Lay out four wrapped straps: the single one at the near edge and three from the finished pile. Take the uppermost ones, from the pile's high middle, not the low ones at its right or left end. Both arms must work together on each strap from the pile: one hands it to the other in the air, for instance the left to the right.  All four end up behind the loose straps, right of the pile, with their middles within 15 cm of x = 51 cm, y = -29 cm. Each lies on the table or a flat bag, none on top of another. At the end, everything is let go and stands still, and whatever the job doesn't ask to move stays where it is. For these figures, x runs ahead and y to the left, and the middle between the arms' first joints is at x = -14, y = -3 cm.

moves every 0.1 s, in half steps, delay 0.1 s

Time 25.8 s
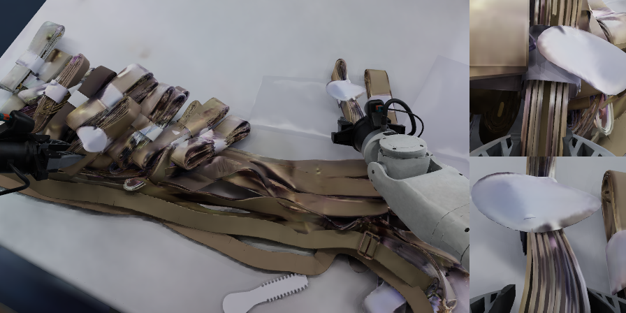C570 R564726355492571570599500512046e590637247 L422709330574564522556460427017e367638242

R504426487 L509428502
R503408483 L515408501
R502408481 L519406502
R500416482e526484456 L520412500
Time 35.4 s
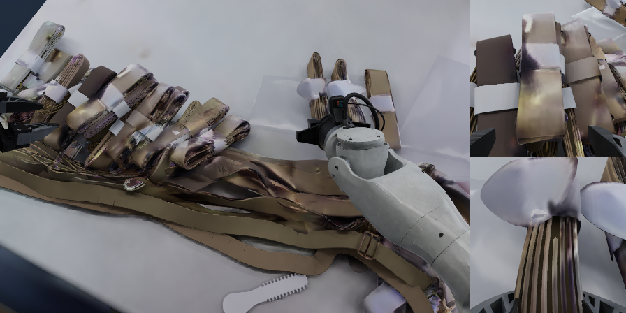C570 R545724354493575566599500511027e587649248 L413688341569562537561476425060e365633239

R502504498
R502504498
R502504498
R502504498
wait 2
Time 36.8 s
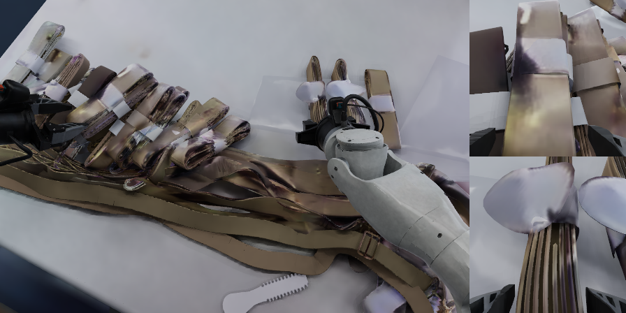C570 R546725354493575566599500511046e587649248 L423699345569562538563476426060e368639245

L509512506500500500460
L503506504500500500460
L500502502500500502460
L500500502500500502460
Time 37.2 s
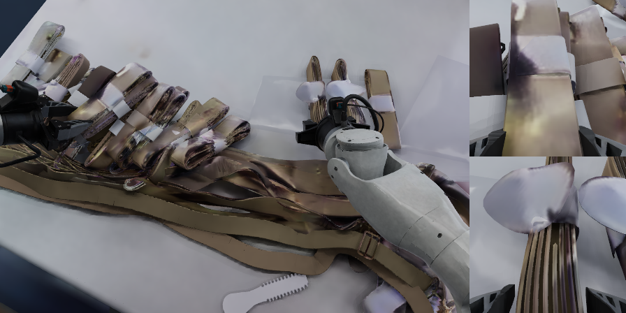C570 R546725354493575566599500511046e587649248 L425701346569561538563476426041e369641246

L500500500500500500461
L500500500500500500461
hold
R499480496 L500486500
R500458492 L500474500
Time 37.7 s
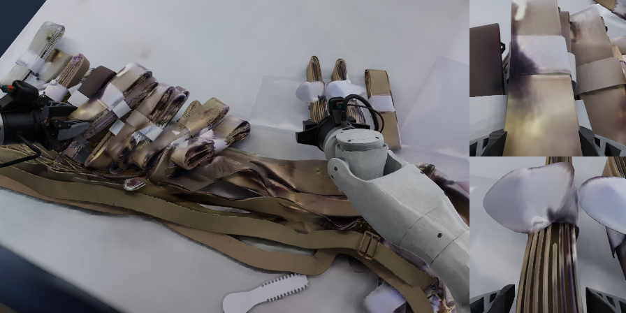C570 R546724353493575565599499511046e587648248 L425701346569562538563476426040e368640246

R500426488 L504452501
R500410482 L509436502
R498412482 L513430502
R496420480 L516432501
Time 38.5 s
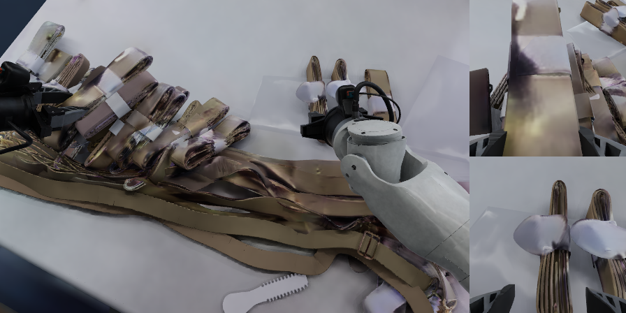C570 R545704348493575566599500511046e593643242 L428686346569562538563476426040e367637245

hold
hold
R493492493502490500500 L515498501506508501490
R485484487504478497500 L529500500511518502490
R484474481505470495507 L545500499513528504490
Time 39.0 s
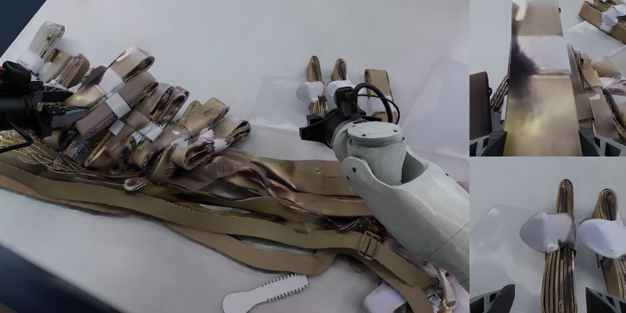C570 R543703347490574566599499516046e593643241 L429686346570561537560479423040e368638246

R484468479505466493507 L549502500515530503490
R484468479507464493507 L553500500517532503490
R484466481507464493500 L553502500515532503490
R485468478507464493506 L553500500515532503490
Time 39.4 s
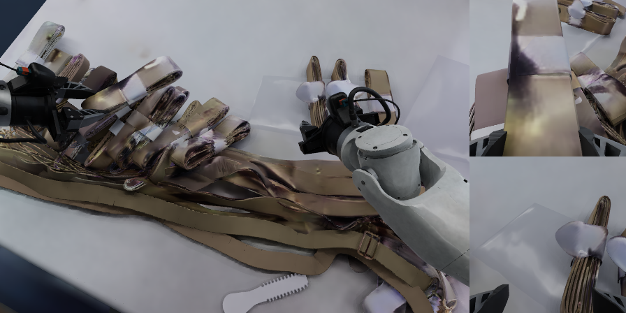C570 R538698342476573564591494542055e596639237 L439686346575560527541490409040e371641252

R484466481507464495500 L553500500517532505490
R484468481507464495506 L551500500517532505490
R484466481509464492500 L551500500517532503490
R482466481509464492506 L551502500517532503490
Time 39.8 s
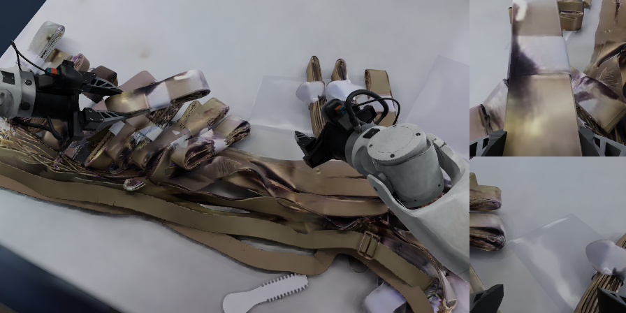C570 R534692337461572557573486567063e598635234 L450686346578560515516504401040e377644260

R480466482507464495500 L551502500515532505490
R482466481507464495506 L553502500515532505490
R484466483507464493500 L553500500517534503490e541514541
R484466483507464493506 L553502500515534503490
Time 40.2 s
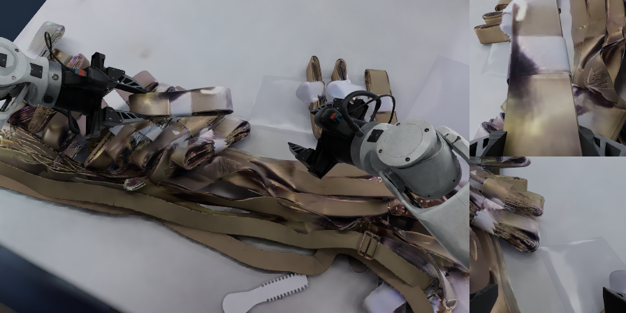C570 R529686331449572548551481584071e599631233 L461688345578562503491516402040e384646268

R480464484509464494500e499494504 L553500502515532503490
R468480492507468495505e491502518 L560498496515526503490
R455498499503474495500 L565500489511520502490
R455506499502480498500 L559500488509516502490
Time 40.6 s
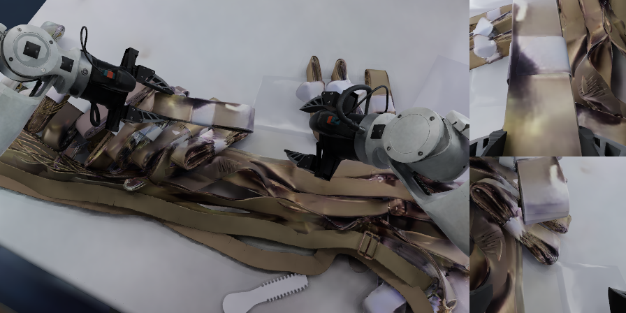C570 R523682329443572538530475592077e597630236 L472688344577564495472525407040e391648274

R461512508502490498500 L549500488504508501490
R468518515 L540498488
R468520513 L532502487
R475518509 L526504489
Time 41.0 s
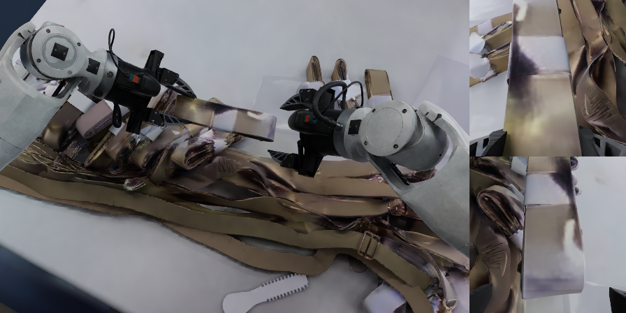C570 R517684331442572537526473593077e595631241 L480687343576564494470527409040e394648277

R481514506 L522504489
R485512505 L518502490
R487510505 L515502493
R489510504 L513502495e501492504
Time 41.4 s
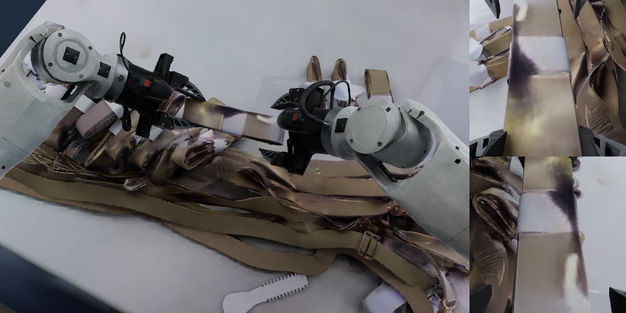C570 R514687333442573537525473593077e593632244 L484687341576564493469527409040e394648277

R489510504 L515502493e501490504
R489510504 L513500493
R488508502 L509500496
R494504501500498500460 L505500497
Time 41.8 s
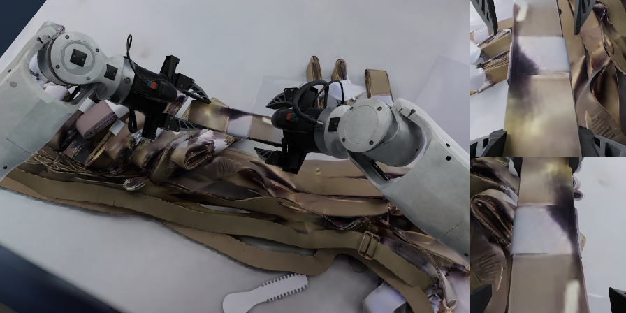C570 R512688334442573537525473593077e592633246 L486688340576565493469527409040e395648277

R498502500500498500460 L505500497
R500502500500500500460
R498500500500500500460
R498500500500500500460
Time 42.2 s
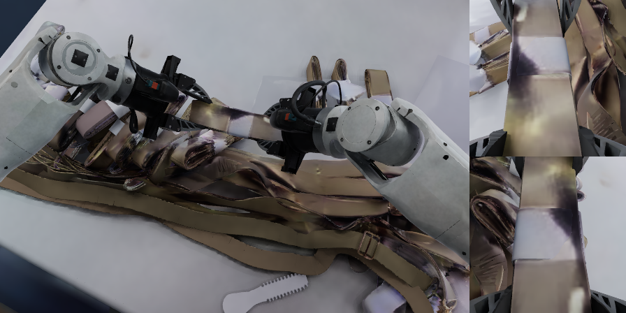C570 R512688334441573536525474593041e592633246 L486687340576564494470527409040e395648278

R500500500500500500460
R500500500500500502460
hold
hold
hold
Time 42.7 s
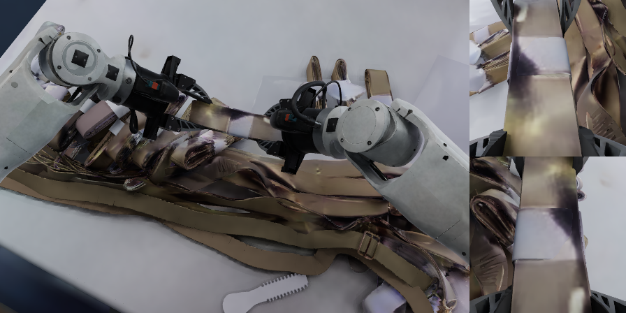C570 R512689334441572536525474593041e592633246 L486688340576565493469527409040e395648278

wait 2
L500500500500502500520
L500500500500500500520
L500500500500500500516
L495504505
L493504505
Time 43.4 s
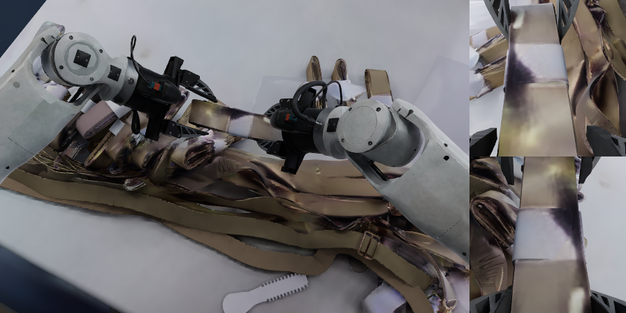C570 R511689334441572536525474593041e592633246 L487687340576564492468527409058e395648278

L495502503
hold
R530502496500502498490 L492488500
R559506490498504500490 L484476499
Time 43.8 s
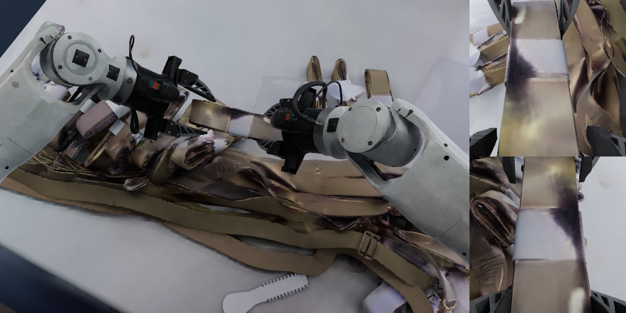C570 R512689334441572536525474593041e592633245 L487687340576565493469527409058e395647278

R550504494 L488478500
R552508504498514500490 L488476500
R563514510496522503490 L485470499
R570516513497524505490 L482466502
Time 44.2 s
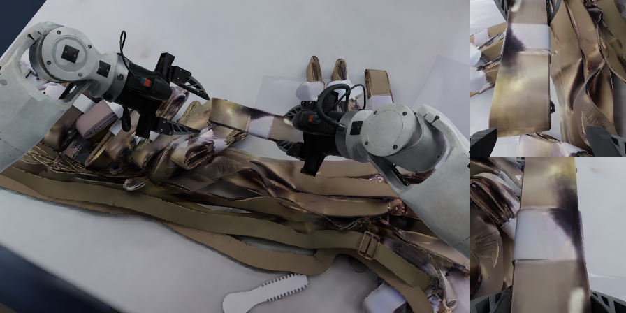C570 R524690334443572540533475591041e596633240 L483683340576565493469526409058e393646277

R572516514497526505490 L482462500
R575516516495528505490 L477458498
R566516513495526505490 L480460500
R566516515497526505490e508518478 L482464500
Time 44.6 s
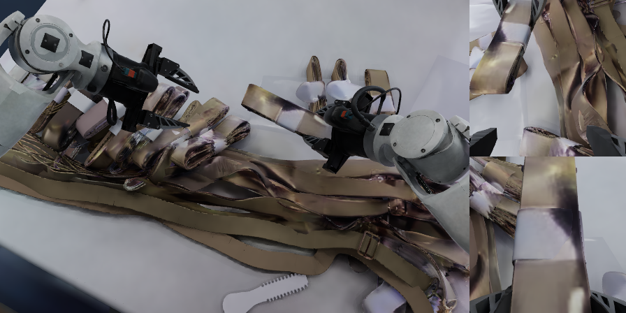C570 R537692337449571548550479584041e598634235 L479676339576565493469527409058e390643276

R570518514497528505490e508520478 L482464500
R563524510495526503490 L484468499e489476496
R563524508493524504490 L486472501e489474496
R566516515495528505490 L486478501
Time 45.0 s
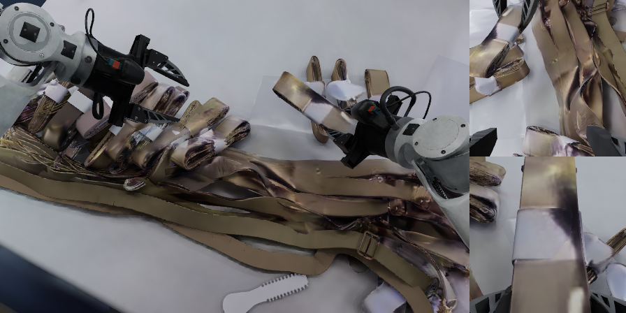C570 R549695340456571555565483574041e599637231 L475670339576564493469526409058e388640275

R564516514497526505490 L490480500
R562516512497524505490 L494488499
R568516515495528505490 L498494500
R562514512496524503490 L500496500
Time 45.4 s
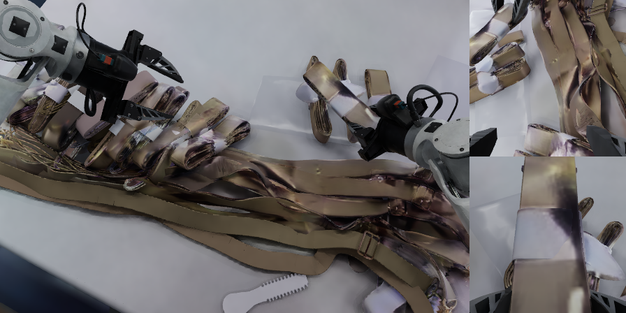C570 R561697343463571560577487562041e599637230 L474668339576565493469527409058e388638275

R560516513496524503490 L500496500
R566518515495528505490 L500496500e496484501
R560516513497524505490 L500496500e496482499
R558516513497522505490e496518501
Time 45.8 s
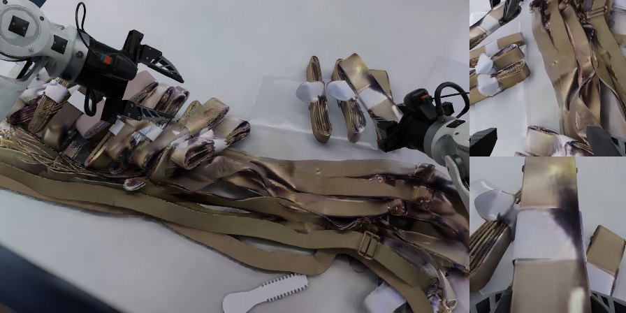C570 R574700347473571565588491547041e599638230 L474668339576564493469527409058e387637275

R564516516495526505490e495520505
R557524511495524503490
R553526510495522505490
R560526514497526505490
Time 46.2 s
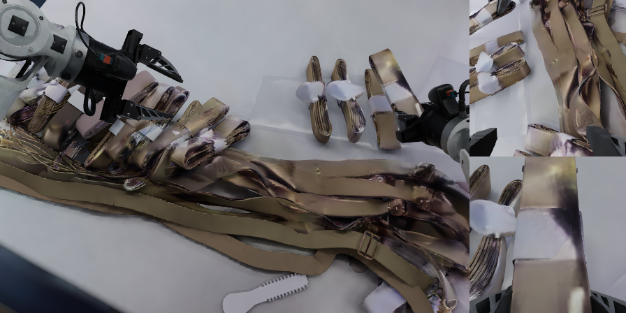C570 R587703350483572567595496530041e598642231 L474668339576565493469527409058e387636274

R562526516496526503490
R543544512497518505490 Le498484498
R535558513497514505490 Le498482498
R530564508496512503490
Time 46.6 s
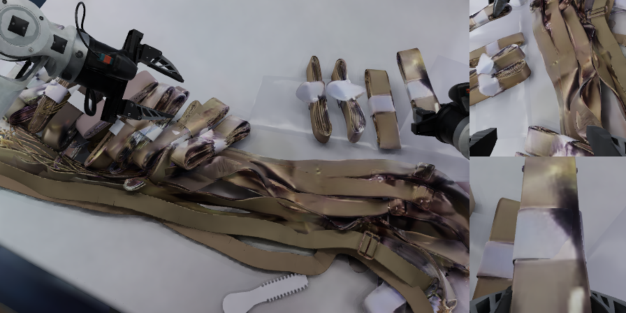C570 R598709353491573568599498516041e597644234 L474668339576564493469527409058e387635274

R516544507498508500490
R505540503
R500540502
R498540498
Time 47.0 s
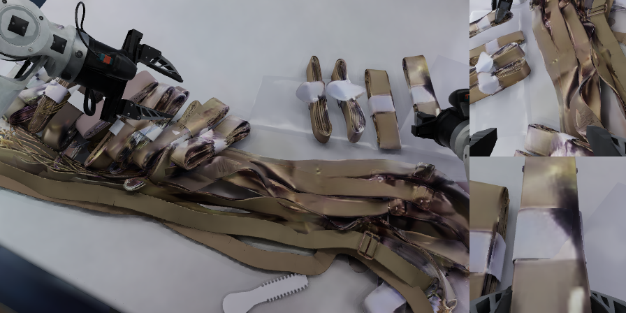C570 R602719354494573568599499511041e594648238 L474668339576565493469527409058e387634274

R498532500
R498526500
R500522500e491518504
R498518500e493516504 Le498486500
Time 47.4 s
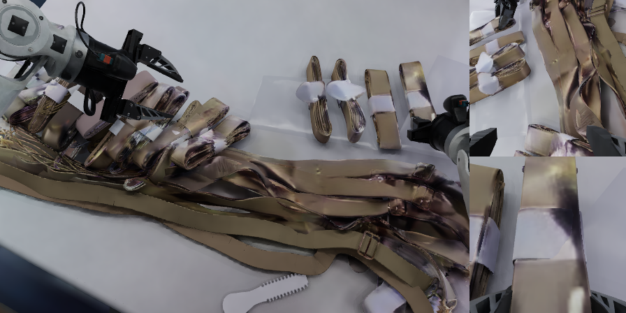C570 R602723355494573568599498511041e593650239 L474668339576564493469527409058e387633274

R497522496 Le498484500
R498518498
R500516500
R498514500
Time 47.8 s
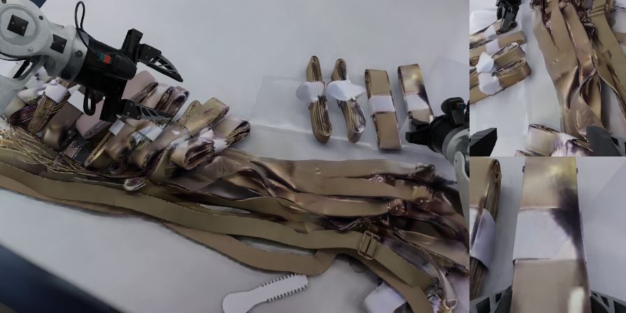C570 R602726355494574567599499511041e591652240 L474667339576564493469527409058e386632274

R498510498
R498504498
hold
hold
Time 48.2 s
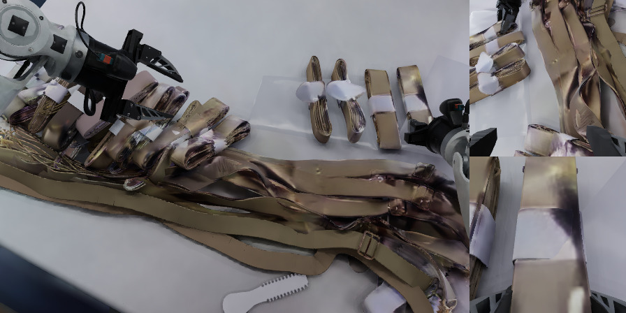C570 R602727355494574567599499511041e591652240 L474668339576565493469527409058e386632274

R500502498498500500516
R500502500500500500516
R500500500500502500513
hold
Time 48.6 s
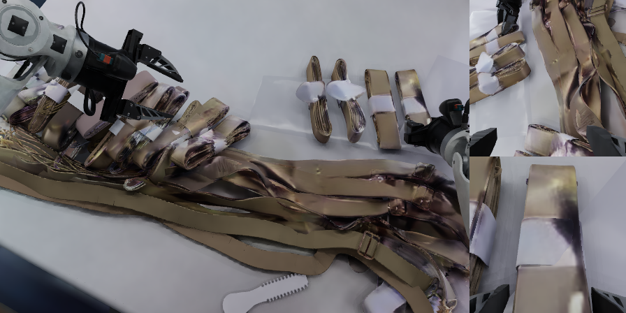C570 R602727355494574567599499511055e591652240 L474668339576564493469527409058e386632274

hold
hold
hold
R501480496
R502458491
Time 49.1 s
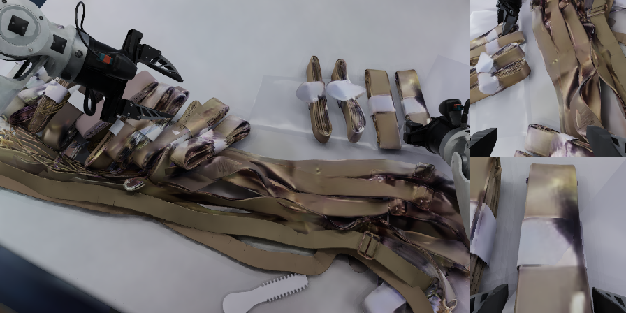C570 R601727354494574567599499510055e591652239 L474668339576564493469527409058e386632274

R504428487
R504410481
R504410479
R504420477
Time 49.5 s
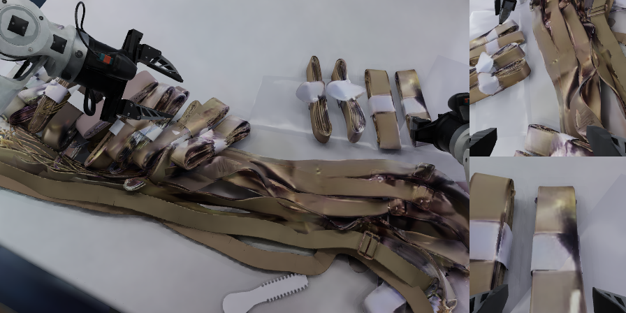C570 R600714351493575566599500510055e596647234 L474668339576564493469527409058e386632274

R504452487
R505480497
hold
hold
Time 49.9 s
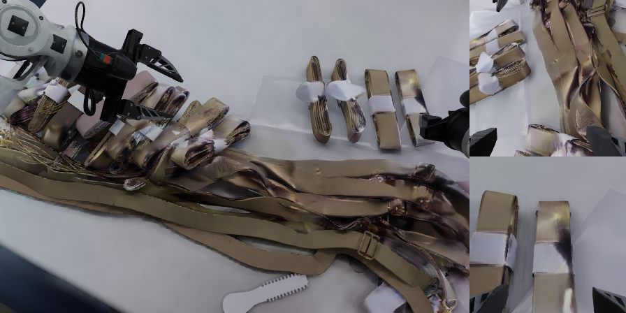C570 R601706348494574567599499510055e598644230 L474668339576564493469527409058e386632274

hold
hold
hold
hold
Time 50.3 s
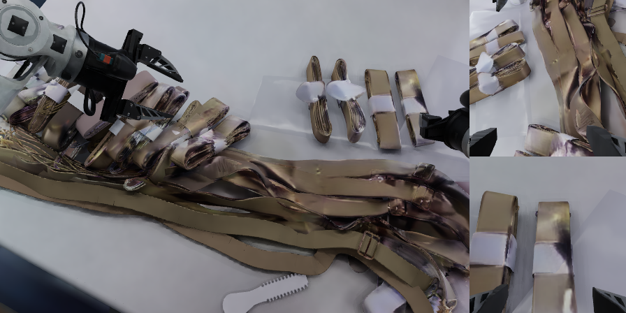C570 R601706349494574567599499510055e598644229 L474668339576564493469527409058e386632274

hold
hold
hold
hold
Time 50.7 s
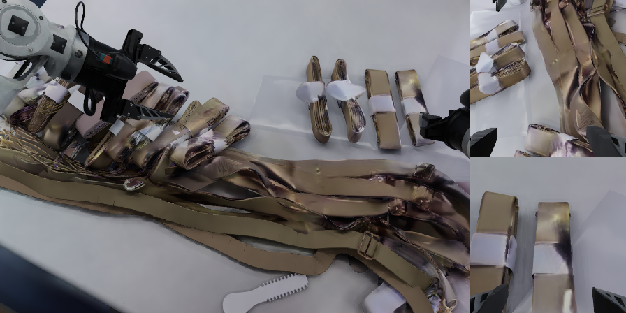C570 R601706349494574567599499510055e598644229 L474668339576564493469527409058e386632274

hold
hold
hold
hold
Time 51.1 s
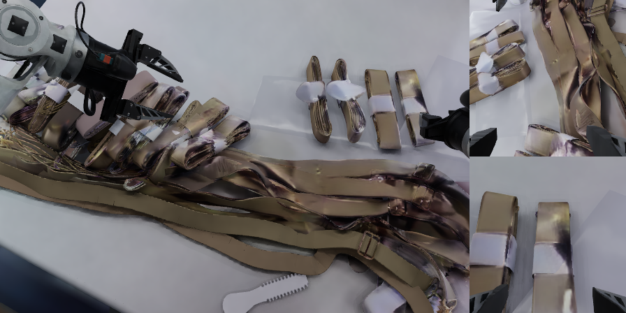C570 R601706349494574567599499510055e598644229 L474668339576564493469527409058e386632274

done
